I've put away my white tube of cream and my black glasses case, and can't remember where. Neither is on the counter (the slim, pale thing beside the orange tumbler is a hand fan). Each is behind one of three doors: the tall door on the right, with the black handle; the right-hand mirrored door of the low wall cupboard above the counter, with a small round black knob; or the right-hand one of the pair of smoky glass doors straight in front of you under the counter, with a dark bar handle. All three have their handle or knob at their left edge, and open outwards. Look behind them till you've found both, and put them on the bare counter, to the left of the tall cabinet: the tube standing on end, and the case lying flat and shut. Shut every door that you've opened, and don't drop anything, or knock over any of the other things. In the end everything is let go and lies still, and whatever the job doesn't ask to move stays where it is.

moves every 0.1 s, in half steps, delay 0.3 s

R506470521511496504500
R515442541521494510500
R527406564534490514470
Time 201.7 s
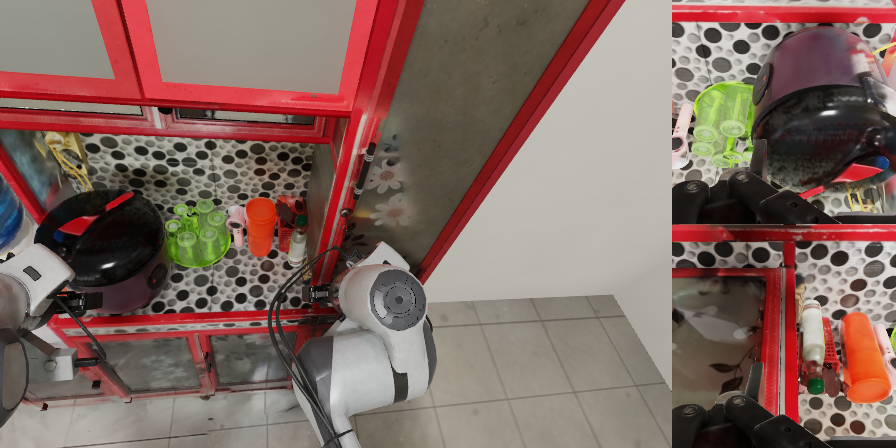C551 R527676346493587548401500487087e564634199 L406676330493587548401499487087e441634183

R537382578542486516470
R544366583547484512473
R544362583549484511483
R544362585550486507493
R543366589550488505500
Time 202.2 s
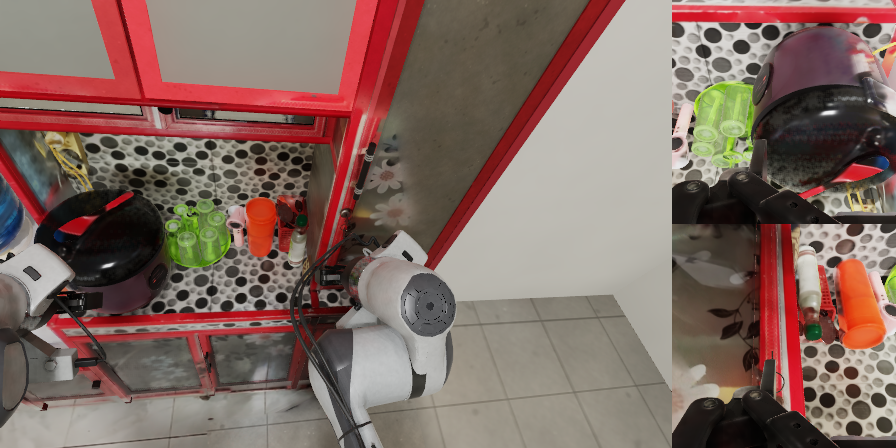C551 R530664355486577562402495483069e566633200 L406676330493587548401499487087e441634183

R539376602549490501500
R536386616545494498500
R520428603531494497500
R507464585517496495500
R499488565507496495500
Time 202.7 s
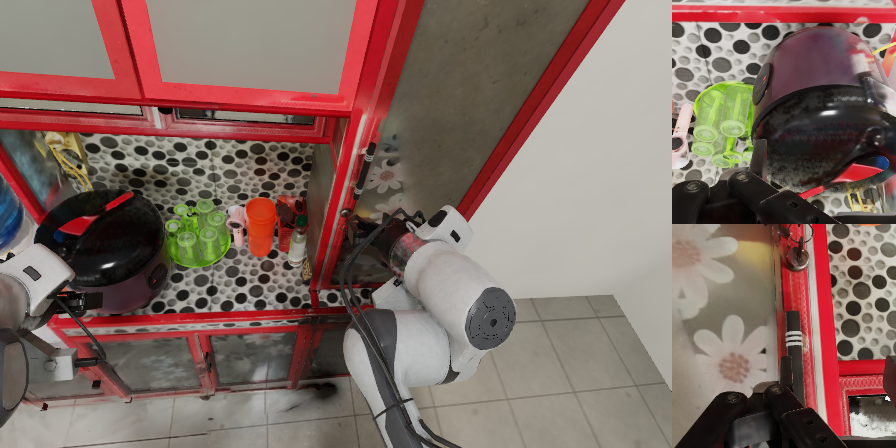C551 R539638371477549584403496476057e571630205 L406676330493587548401499487087e441634183

R497494548505498495500
R499494538503498494500
R500492533503498494500
R501492531503498494500
R501492531505498497500
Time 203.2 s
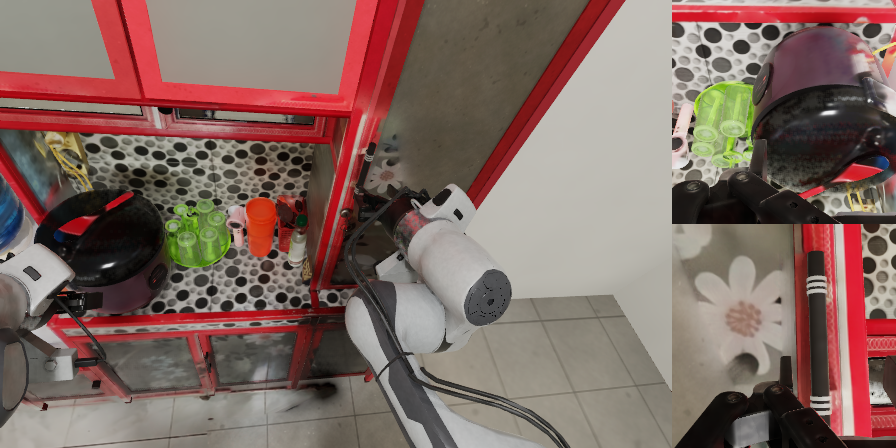C551 R539635381477543587403498475057e572623214 L406676330493587548401499487087e441634183

R501492527505498497500
R502490521503496496500
R503490517
R504486513503496496500
R502486511
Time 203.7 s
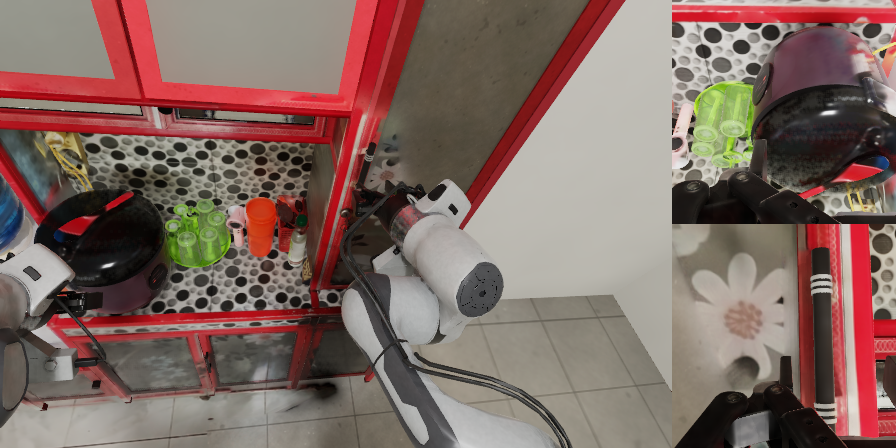C551 R539636384477543587403498476057e572620217 L406676330493587548401499487087e441634183

R502488511
R503490509
R503494507
R501498504
hold
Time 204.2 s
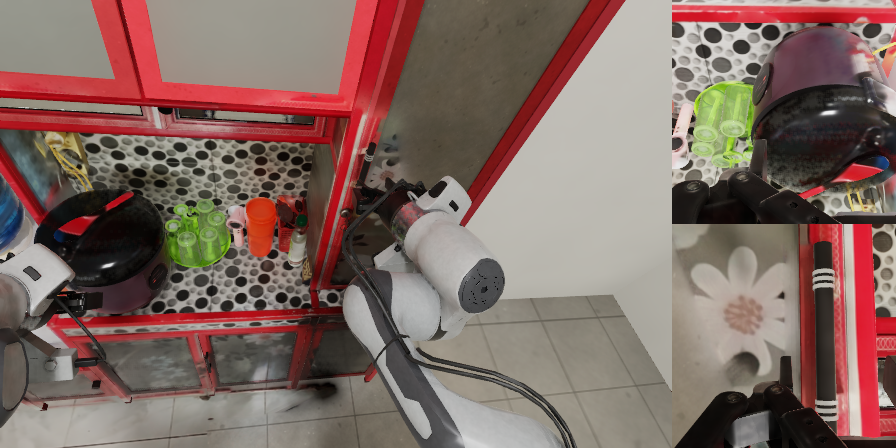C551 R539635385476543587403499474057e572620219 L406676330493587548401499487087e441634183

hold
hold
hold
R495512519
R489526541
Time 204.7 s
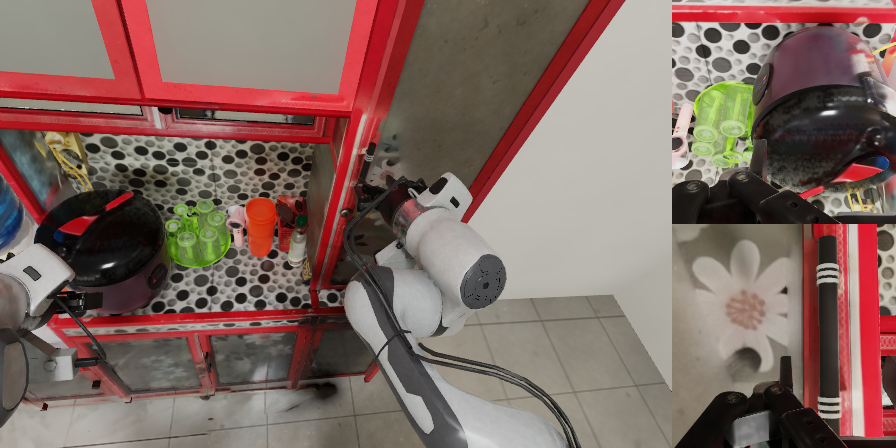C551 R539635386476543587404500474057e573619220 L406676330493587548401499487087e441634183

R487534552
R485536558
R489528553
R492518545
R494508531500502500460
R499502518500502500460
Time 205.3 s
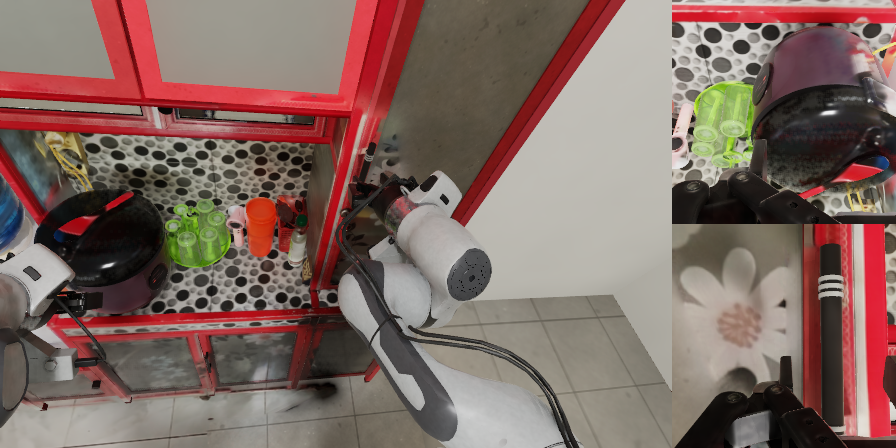C551 R537639392476542587404500474057e572616226 L406676330493587548401499487087e441634183

R499498508500500500460
R500496502502500502460
R500496500502500502465
R500498500500500502475
R504500499500502502484
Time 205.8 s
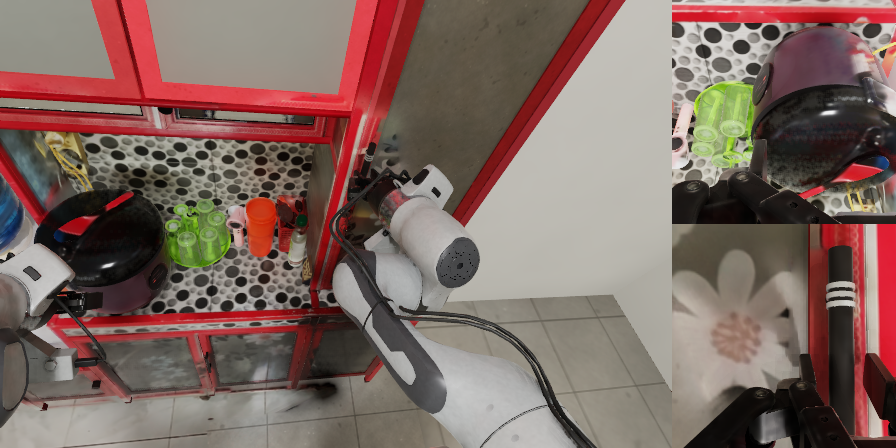C551 R536641397477543587403501474030e571613232 L406676330493587548401499487087e441634183

R504500499500502502484
R504500499500502502484
hold
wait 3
R510500469500492500490
R517500440500484500490
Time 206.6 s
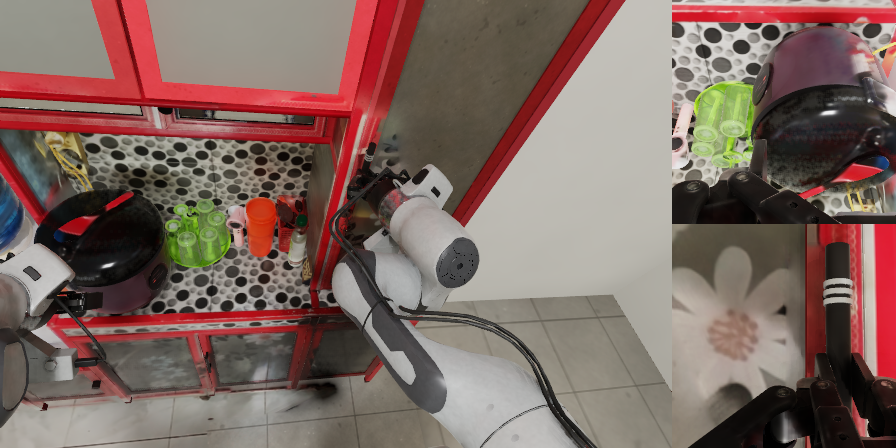C551 R536641397476542587404500474016e572613232 L406676330493587548401499487087e441634183

R519500430500482500490
R528500410500476500490
R537500395500474500490
R543500386500470500490
R537500407502476500490
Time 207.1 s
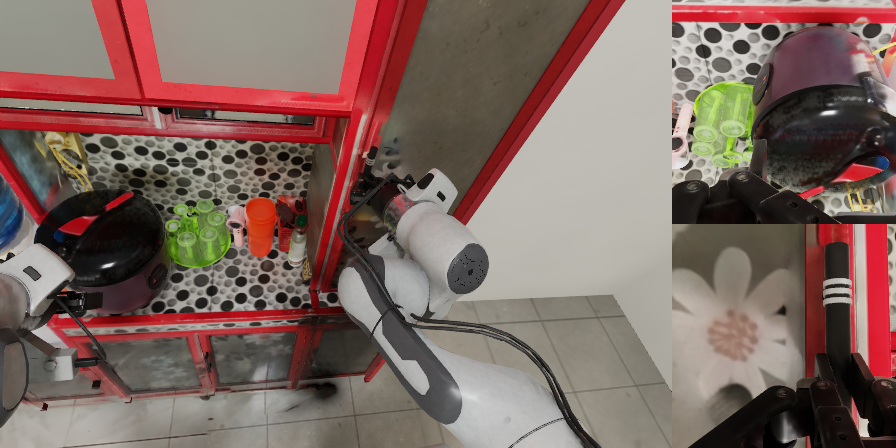C551 R537641392471543586405500468016e578617227 L406676330493587548401499487087e441634183

R545500406502476500490
R549498409502476500490
R556498404502474500490
R546498423504480501490
R554498424504478501490
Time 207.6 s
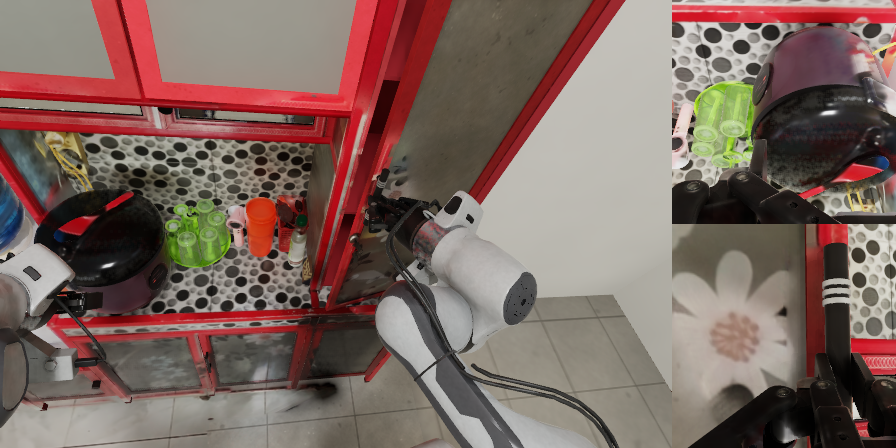C551 R541641378460543581410499456016e590628216 L406676330493587548401499487087e441634183

R558498423504478499490
R567498419504474499490
R556498435505480497490
R563498434503480496490
R569498435503480496490
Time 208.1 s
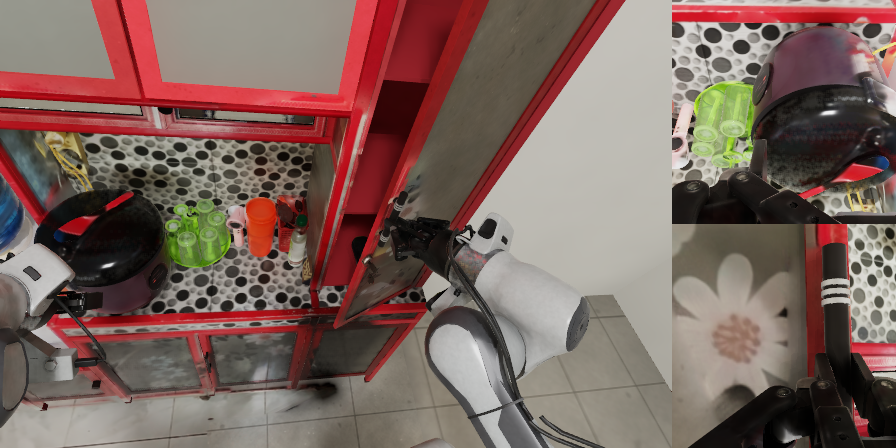C551 R549641365448543574418498443016e598643206 L406676330493587548401499487087e441634183

R577498431501476496490
R565498445501482496490
R573498446503482496490
R579498447501480496490
R587498443501476494490e515536497
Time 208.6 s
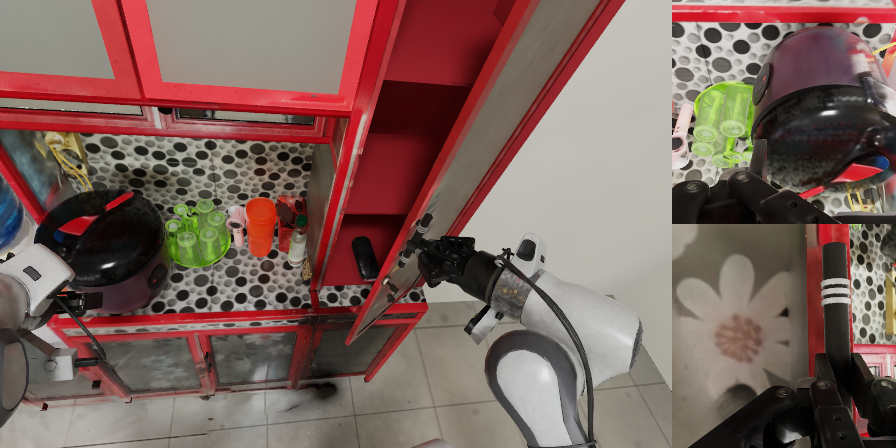C551 R560641353436542565428498431016e603658200 L406676330493587548401499487087e441634183

R573498456501482496490e507520497
R578498459501482496490
R584498462501480496490
R595498458501476496490
R577498469500480498490e517492517
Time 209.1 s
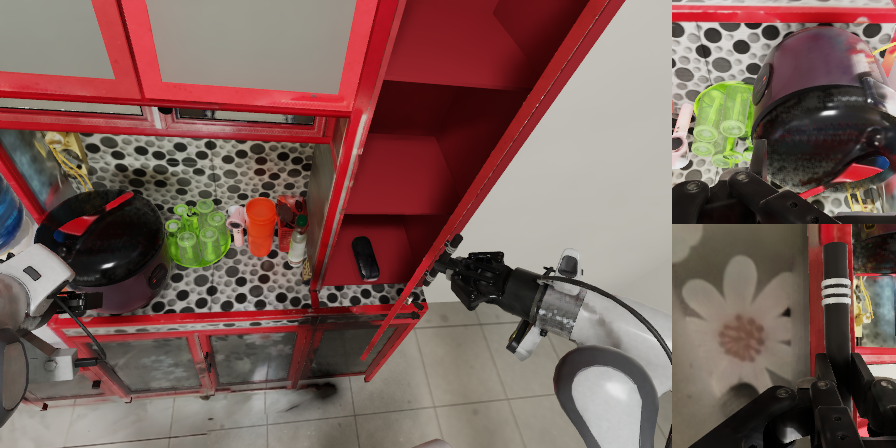C551 R570641345429541557437499423016e606664199 L406676330493587548401499487087e441634183

R580498474498478498490e526488527
R581498478498476498490
R592498476496472497490
R572498484496478497490
R579498488496478497490
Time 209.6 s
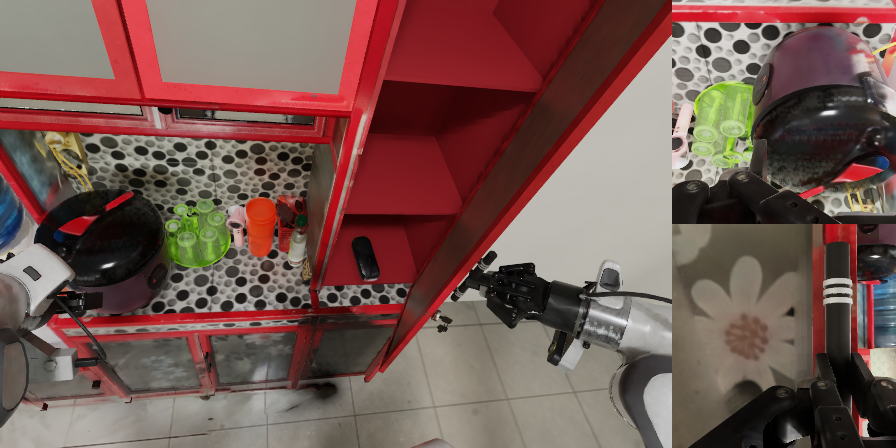C551 R583641338423541549446501416016e608665200 L406676330493587548401499487087e441634183

R581498490497478495490e542476558
R585498491497478495490e546476563
R584498495497480495490
R563498499495486493490
R555498502495488493490
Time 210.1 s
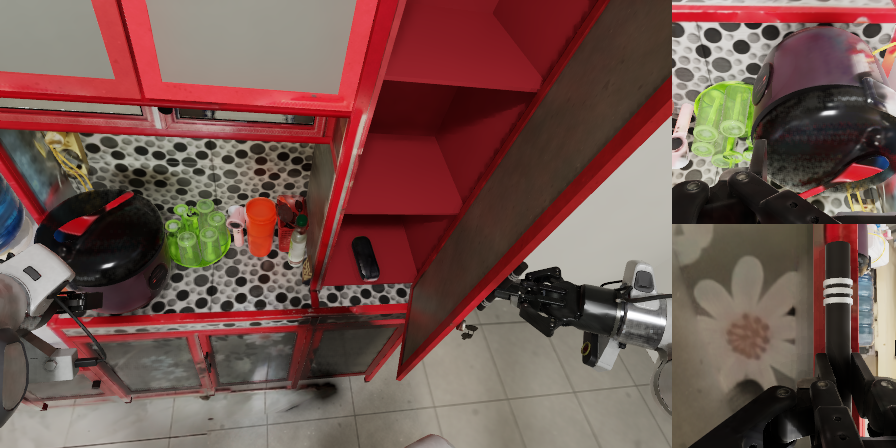C551 R596641334417540538458501409016e614664207 L406676330493587548401499487087e441634183

R548498503495490493490
R546498504495492493490
R544498506495492493490
R540498505497494493490
R537498507497494495490
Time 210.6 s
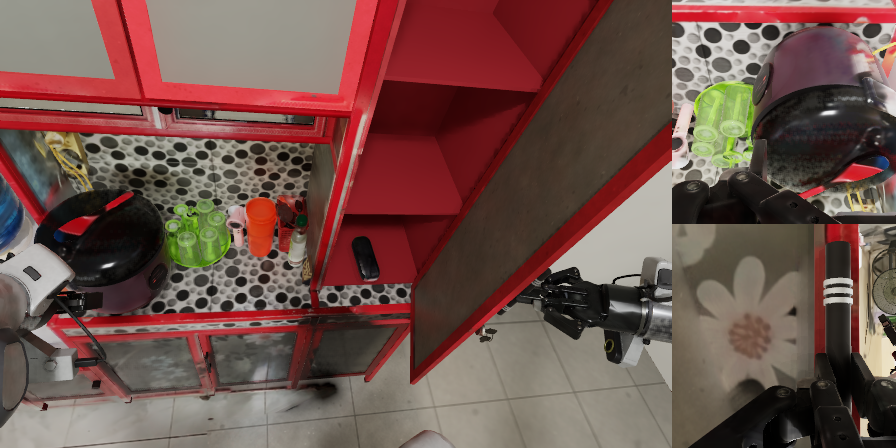C551 R605641333413539531467501406016e619663213 L406676330493587548401499487087e441634183

R535498506497494495490
R535498506495494495490
R531498508495496495490
R525498507495498493530
R519498507495500493530
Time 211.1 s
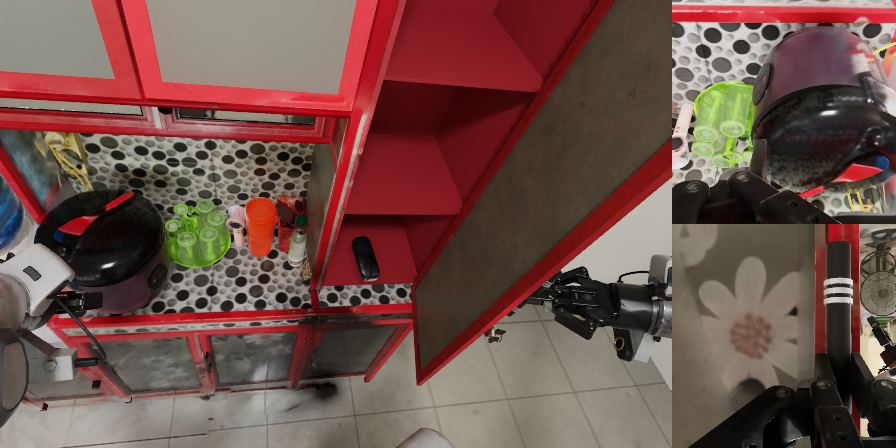C551 R609641332412539527471501404016e622663217 L406676330493587548401499487087e441634183

R515498507495500493530
R509504506493498493521
R503512507493498495512
R501514506493496495500
R501514504493498495500
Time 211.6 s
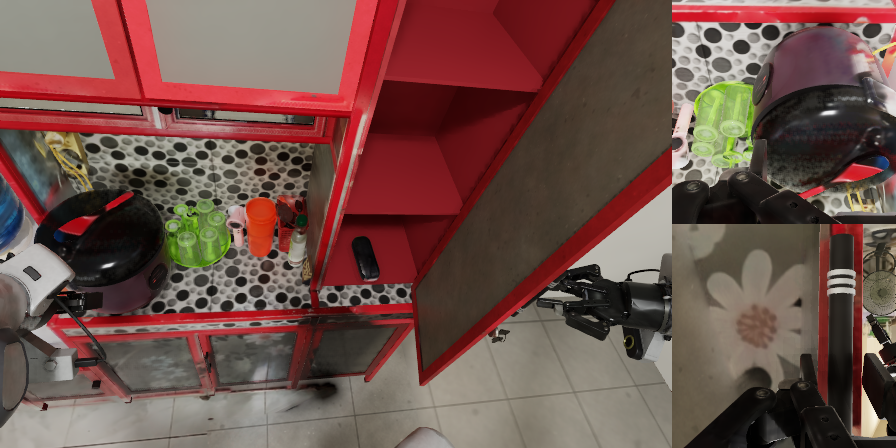C551 R613640332412539527471502404038e623662219 L406676330493587548401499487087e441634183

R504514503494500497500
R506510501
R504508499
R503504496
hold
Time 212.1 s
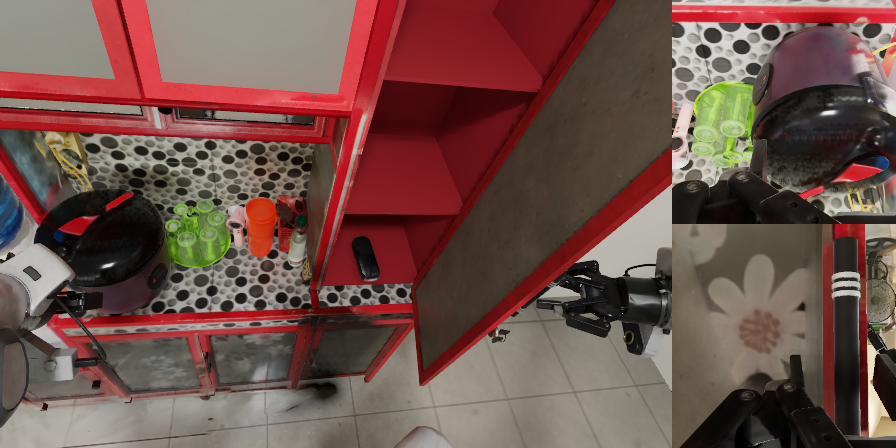C551 R612640333413542525473501404046e623661221 L406676330493587548401499487087e441634183

hold
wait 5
R496500497
R496500499
R496500499
R496500499
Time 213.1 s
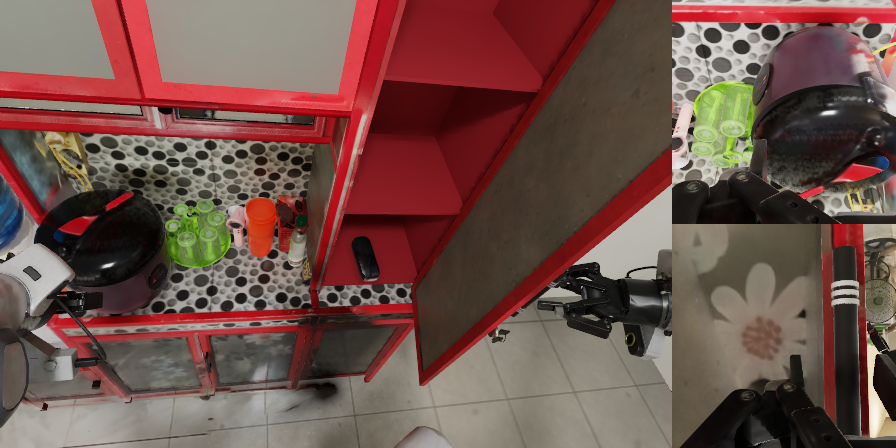C551 R613641333413542525472500404046e623661221 L406676330493587548401499487087e441634183

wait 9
L517508509493510507500
L535518520485522514500
L554526530478534520500
L562532538473540526500
L564530540471542527500
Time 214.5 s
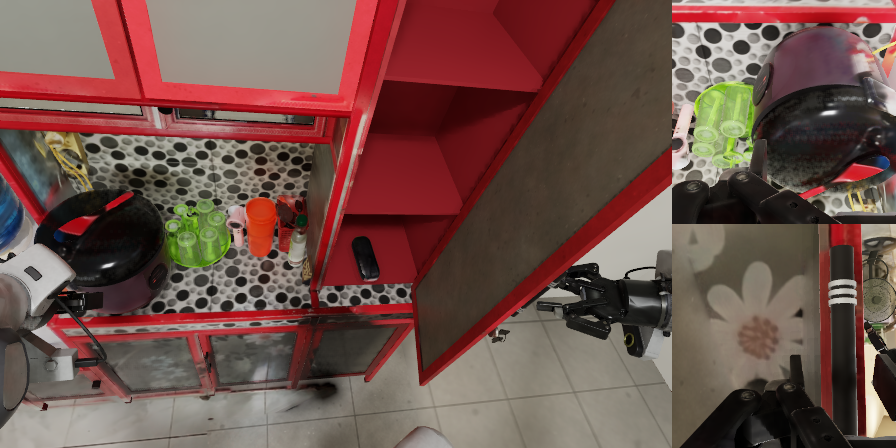C551 R613641333413542525473500404046e623661221 L407676331493588548401498488087e441634184

L564526542470544529500
L561524543470546529500
L561524543470546529500
L564524542471546527500
L566524542473546528500
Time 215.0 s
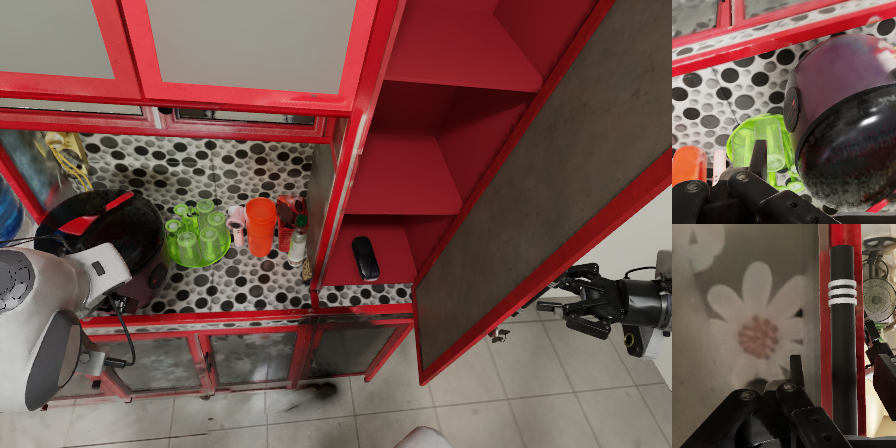C551 R613641333413542525473500404046e623661221 L419682336489592538402484512087e436627191

L568524543473546528500
L568524543472546530500
L570524541472548530500
L571526543475548528500
L573526544475548528500
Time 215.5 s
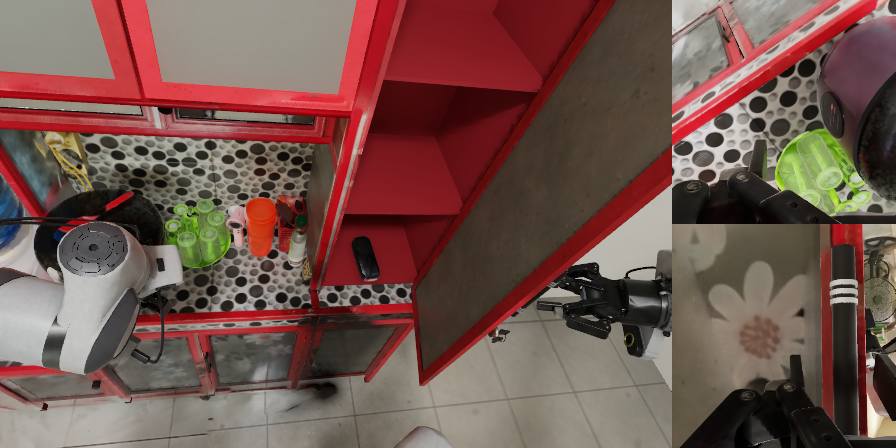C551 R613641333413542525472500404046e623661221 L431688342483594529413472541087e433618203

L573528544475548526500
L576528542475548526500
L577528544477550526500
L581528545477550526500
L583530545477550526500
